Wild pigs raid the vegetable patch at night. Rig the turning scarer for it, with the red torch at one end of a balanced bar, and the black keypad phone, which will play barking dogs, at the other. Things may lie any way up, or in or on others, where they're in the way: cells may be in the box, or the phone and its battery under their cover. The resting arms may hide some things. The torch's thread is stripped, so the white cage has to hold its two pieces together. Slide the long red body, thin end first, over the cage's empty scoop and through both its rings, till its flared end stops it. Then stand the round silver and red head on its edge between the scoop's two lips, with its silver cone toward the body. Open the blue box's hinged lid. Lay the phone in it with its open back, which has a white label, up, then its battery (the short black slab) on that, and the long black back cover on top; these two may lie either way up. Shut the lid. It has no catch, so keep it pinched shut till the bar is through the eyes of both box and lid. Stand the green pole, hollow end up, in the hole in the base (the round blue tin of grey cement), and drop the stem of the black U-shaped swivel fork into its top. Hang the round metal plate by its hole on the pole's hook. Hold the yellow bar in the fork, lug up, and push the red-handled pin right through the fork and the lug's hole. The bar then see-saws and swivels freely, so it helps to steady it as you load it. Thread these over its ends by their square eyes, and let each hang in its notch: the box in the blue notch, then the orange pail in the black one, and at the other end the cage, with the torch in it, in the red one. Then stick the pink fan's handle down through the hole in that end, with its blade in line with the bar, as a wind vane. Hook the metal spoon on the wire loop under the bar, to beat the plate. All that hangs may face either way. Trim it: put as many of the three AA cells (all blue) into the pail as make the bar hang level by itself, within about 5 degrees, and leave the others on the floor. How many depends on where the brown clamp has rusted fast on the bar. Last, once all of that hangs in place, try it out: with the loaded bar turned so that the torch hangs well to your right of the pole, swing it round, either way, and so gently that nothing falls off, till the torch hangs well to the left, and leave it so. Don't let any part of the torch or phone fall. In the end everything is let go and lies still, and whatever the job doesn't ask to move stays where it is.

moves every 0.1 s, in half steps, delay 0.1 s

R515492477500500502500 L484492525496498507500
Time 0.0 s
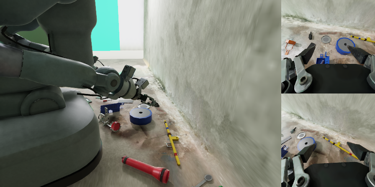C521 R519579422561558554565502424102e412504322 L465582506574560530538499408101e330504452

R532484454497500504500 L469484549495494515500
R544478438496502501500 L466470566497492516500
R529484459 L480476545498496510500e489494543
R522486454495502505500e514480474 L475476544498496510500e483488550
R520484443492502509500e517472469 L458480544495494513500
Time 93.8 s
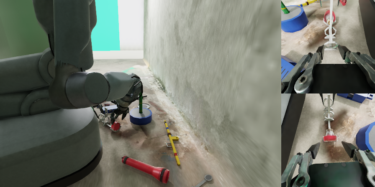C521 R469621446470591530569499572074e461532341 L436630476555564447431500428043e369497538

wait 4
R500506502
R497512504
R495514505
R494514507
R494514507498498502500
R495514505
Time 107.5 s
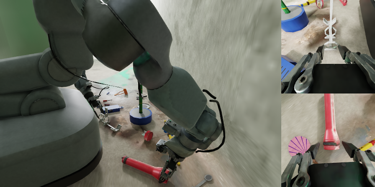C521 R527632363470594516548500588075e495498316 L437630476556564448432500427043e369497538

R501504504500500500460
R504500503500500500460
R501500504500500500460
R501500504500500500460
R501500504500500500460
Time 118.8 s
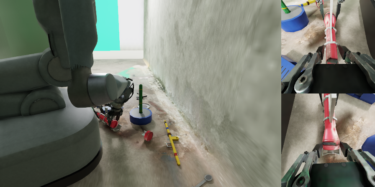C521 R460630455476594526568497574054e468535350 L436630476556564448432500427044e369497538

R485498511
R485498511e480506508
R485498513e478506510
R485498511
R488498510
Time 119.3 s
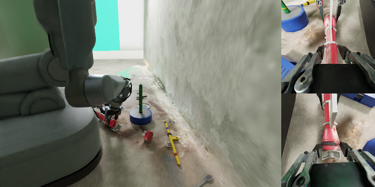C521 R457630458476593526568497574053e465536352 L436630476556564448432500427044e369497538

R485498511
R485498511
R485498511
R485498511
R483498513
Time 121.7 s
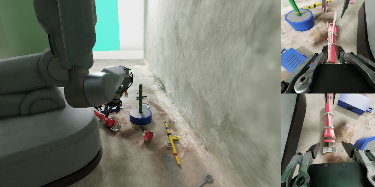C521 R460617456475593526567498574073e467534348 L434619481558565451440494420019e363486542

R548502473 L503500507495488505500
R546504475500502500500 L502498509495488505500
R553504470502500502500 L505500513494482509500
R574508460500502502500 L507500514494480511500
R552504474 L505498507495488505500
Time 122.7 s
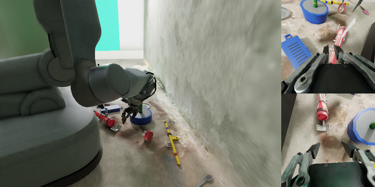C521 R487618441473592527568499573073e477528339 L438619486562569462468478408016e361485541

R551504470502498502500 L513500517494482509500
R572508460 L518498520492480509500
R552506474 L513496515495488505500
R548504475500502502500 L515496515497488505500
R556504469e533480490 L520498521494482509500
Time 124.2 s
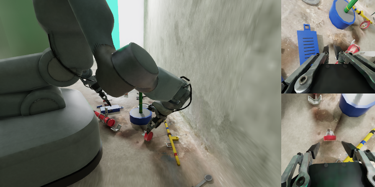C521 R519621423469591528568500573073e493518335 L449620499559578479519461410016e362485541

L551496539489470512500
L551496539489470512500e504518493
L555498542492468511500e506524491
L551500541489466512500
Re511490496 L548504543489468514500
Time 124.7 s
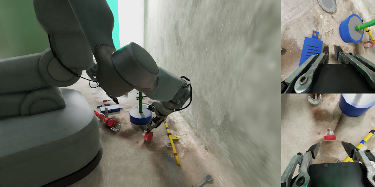C521 R520621423469591528568500573073e493518335 L461621508552584487552457427016e365490540

Re513490497 L558502553491468512500
L562504554491468512500
L560508553491468512500
L563510558491468512500
L561512558491470512500
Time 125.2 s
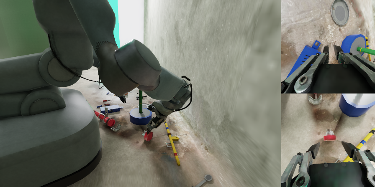C521 R520621423469591528568500573073e495517334 L474623518543590492576459450016e372498539

L544506544496480507500e525532487
L542506544496480507500e528534485
L541514539494476509500
L544512542494478507500
L537508540494482507500
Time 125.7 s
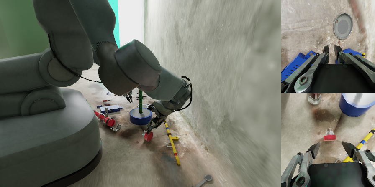C521 R520621423469591528568500573073e495517334 L486626527536593494588464469016e382507536

L528506534497486505500
Re511492498 L525504528499490504500
Re511492498 L518504522497490504500
L517502518498492502500
L512502519500494502500
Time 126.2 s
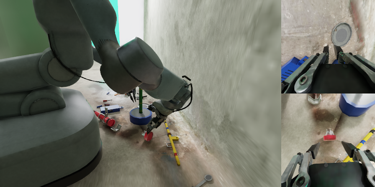C521 R520621423469591528568500573073e496516334 L492628532532594494592467479016e389510535

L513504515500494502500
L515502515500492502500
L513502515497492504500
L510500512
L506498511
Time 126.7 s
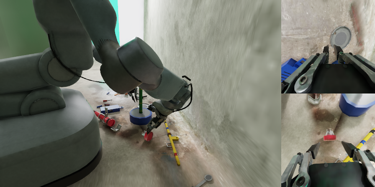C521 R520621423469591528568500573073e496516334 L494629535530595494594469484016e393512534

L501498506
L501498504
L501498504
L501500504
L501500504
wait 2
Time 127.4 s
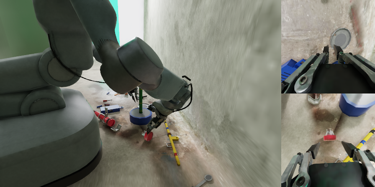C521 R520621423469591528568500573073e496516334 L495629536530595494594470485016e393512534

hold
R498506502
R495510503
R493514505
R493514503
R493514503
R495514503500502502500
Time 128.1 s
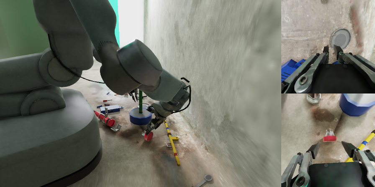C521 R519623424470591528568500573073e496517335 L495629536530595494594469485016e393512534

R493516503
R495516503
R495512503
R495510503
R497512504
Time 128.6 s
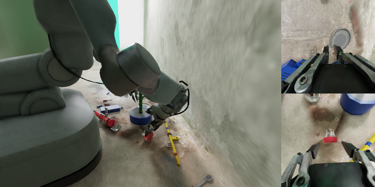C521 R518626425469591528569501572073e495518337 L495629536530595494594469485016e393512534

R495514505
R495510503
R495510503
R497512504
R495514505
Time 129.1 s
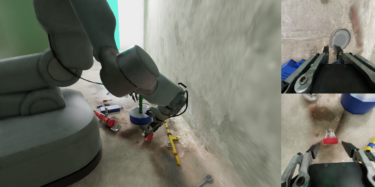C521 R517629426469591528569501572073e494520338 L495629536530595494594469485016e393512534

R497510504
R498504502500498500460
R500500500500498500460
R500500500500500500460
R500500500500500500460
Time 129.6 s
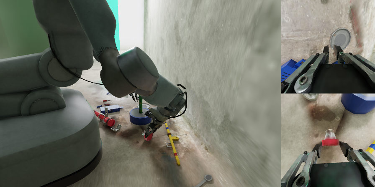C521 R516631426469591528569501572055e494520339 L495629536530595494594469485016e393512534

R500500500500500500460
R498500500500500500460
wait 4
R498480502
R496458501
R470462514
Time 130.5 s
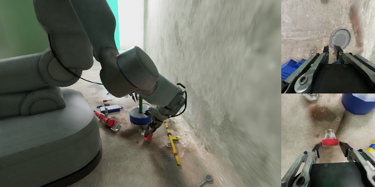C521 R516629426469591528569501572055e494520338 L495629536530595494594469485016e393512534

R444476525
R440488522
R440492522
R436496523
R434496523
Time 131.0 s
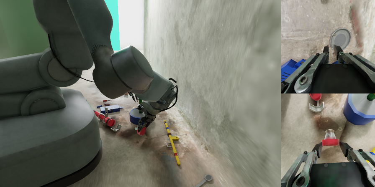C521 R506624430470591528570501572055e491519335 L495629536530595494594469485016e393512534

R434496523
R433496525
R433496525
R436496523
R436496523
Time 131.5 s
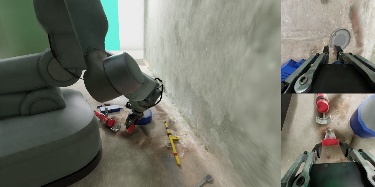C521 R489624436469591528569501572055e486522335 L495629536530595494594469485016e393512534

R434496523
R444496523
R459498520
R465498519
R470500514
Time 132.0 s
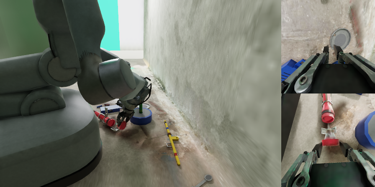C521 R476623442469591528569501572055e481525337 L495629536530595494594469485016e393512534

R482500508
R486502507
R488502510
R485502511
R488502510
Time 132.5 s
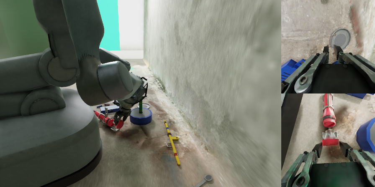C521 R472623444469591528569501572055e480527338 L495629536530595494594469485016e393512534

R488502508
R488502510
R492502507
R495502503
Re492504500
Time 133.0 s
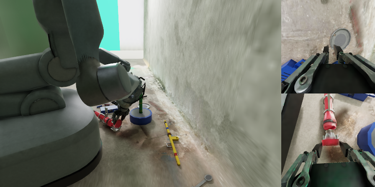C521 R469623446469591528569501572055e479528340 L495629536530595494594469485016e393512534

hold
hold
hold
hold
R500506500
R498512502
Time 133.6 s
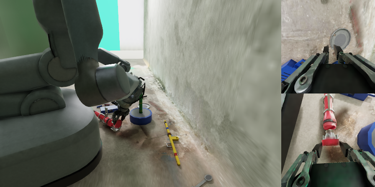C521 R469624446469591528569501572055e478528340 L495629536530595494594469485016e393512534

R498510502
R497510504498500498490
R495512503
R493510503
R497510504
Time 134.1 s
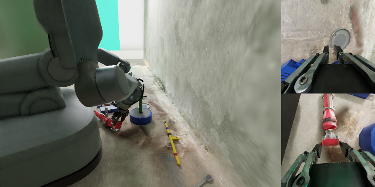C521 R469626447470591528569501572055e477529342 L495629536530595494594469485016e393512534

R495512505
R492508507
R492504507
R492500509
R494500509
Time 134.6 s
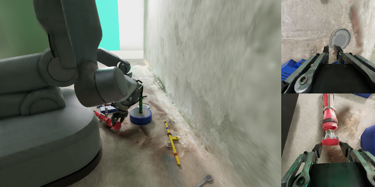C521 R467628448470591528569501572055e476530343 L495629536530595494594469485016e393512534

R494500509
R494502509
R497504505
R500506502e489504504
R502508500e489504502
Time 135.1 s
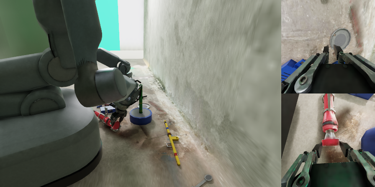C521 R466629450470591528569501572055e475531344 L495629536530595494594469485016e393512534

R500508500
R500506498
hold
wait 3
L502504498
L504510499500498500500
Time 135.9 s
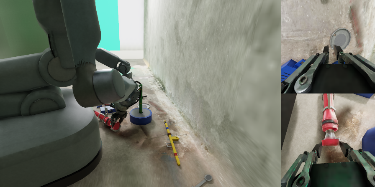C521 R466630450470591528569501572055e474531345 L495629536530595494594469485016e394512534

L504514499
L502516500502496500500
L502516500
L501516496500498500500
L498518498500496502500
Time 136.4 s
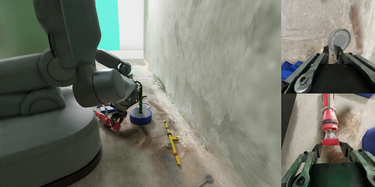C521 R466630450470591528569501572055e474531345 L497631535531595495594469487016e395514532

L496520497
L499518496
L498518498502498500500
L498518498502496500500
L499518496
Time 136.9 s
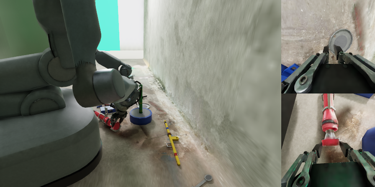C521 R466630450470591528569501572055e474531345 L498635535531595497594469490016e397516531

L496514497
L494510499
L496508499
L496508499
L494508499
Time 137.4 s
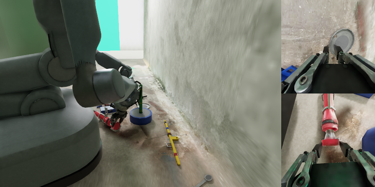C521 R466630450470591528569501572055e474531345 L498637535531595497595469491016e399517529

L496506499
L496506497
L496508497
L496508499
L500500500
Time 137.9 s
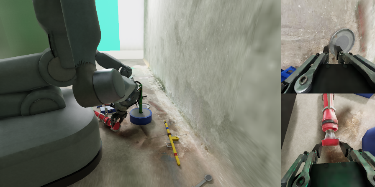C521 R466630450470591528569501572055e474531345 L498638535531595497595469491016e399517529

L500500500
hold
hold
hold
hold
L498500500500500500484
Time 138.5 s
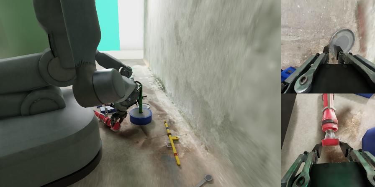C521 R466630450470591528569501572055e474531345 L499638535531595497595469491016e399517529

L498500500500500500484
L498500500500500500492
hold
hold
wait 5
R500500500500500500514 L496472499500502498497
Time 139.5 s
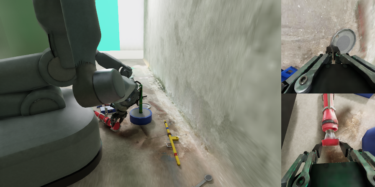C521 R466630450470591528569501572055e474531345 L499638535531595497595469491003e399517529

R500500500500500500514 L492442498502504498497
R507472495500500500512 L470434488508516493497
R513442488500500500505 L452438474513528488497
R535446481504506501467 L438458467514532491497
R550462474506512501466 L445468460512532492497
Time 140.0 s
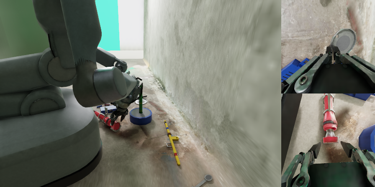C521 R468624448470591528569501572063e476529341 L490626534535594500591466476003e386509535

R547482471502510498476 L464476468509524494497e454478505
R546492475502512500492 L470480475509520496497e463484500
R551500472504516503500 L477478475509518494497
R567508461502518500500 L476476479509520494497
R545508469502512500500 L482486480505516495497
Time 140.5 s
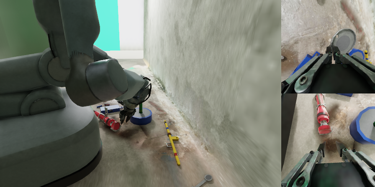C521 R481620441473590535578499563034e476524333 L481620529540592502582466455003e375502537

R545508471502512500500 L484486480507516495497
R552508468502516502500 L482482478511518496497
R566510459502518500500 L479478473511520496497
R547506471502512500500 L486484477507514495497
R545508469502512500500 L488486479507514495497
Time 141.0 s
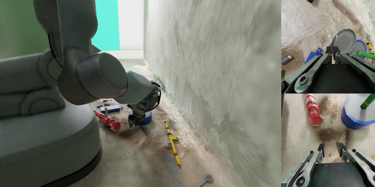C521 R493622434476588540585498553034e476521328 L476616525543590504573467440003e370497539

R554506468504516501500 L488482477511518496497
R567510455502518502500 L485480472511520496497
R545508471500512502500 L490486478507514497497
R547508469500512500500 L492486480509514498497
R552506468504516501500 L494480478513518495497
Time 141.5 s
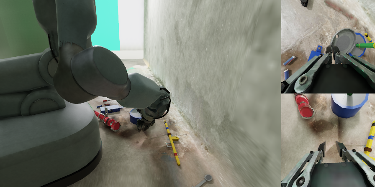C521 R507623426481587545591498542034e476518324 L473611520547588506562471427003e367493540

R568510457502518500500 L490478471511520494497
R545510469500512502500 L490488478507514497497
R545508471502514500500 L494486480509514498497
R556504469504516501500 L495482476513516497497
R566508459502518502500 L494480470513518497497
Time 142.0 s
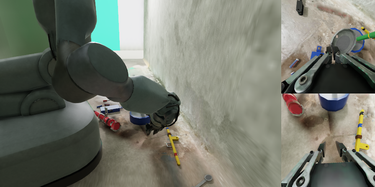C521 R520625418486585550595498530034e476517323 L471607515551585508549478416003e365490541

R547508471502512502500 L495486476509514498497
R551506472502512500500 L496484479509514498497
R558506467504516501500 L499482477513516497497
R567506461504518501500 L498480471515518497497e491504494
R549506471502512500500 L497488477509514498497
